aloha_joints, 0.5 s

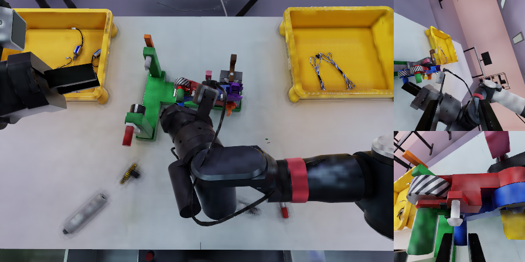R joints -55 -26 81 -101 23 69 37, 352 47 97, 77 30 -56, -6 -85 -53, 16. L joints 3 71 3 -123 143 37 112, 309 158 323, 37 -90 -22, -31 -34 89, 45. Camera 143 3 602, 29 0 -96, 1 -100 0
[0.045, 1.234, 0.053, -2.152, 2.489, 0.648, 1.959, 0.99, -0.964, -0.459, 1.411, -1.770, 0.401, 1.213, 0.654, 0.35]

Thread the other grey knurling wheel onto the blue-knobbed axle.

[0.045, 1.234, 0.053, -2.152, 2.489, 0.648, 1.959, 1.00, -0.963, -0.457, 1.410, -1.763, 0.395, 1.206, 0.655, 0.68]
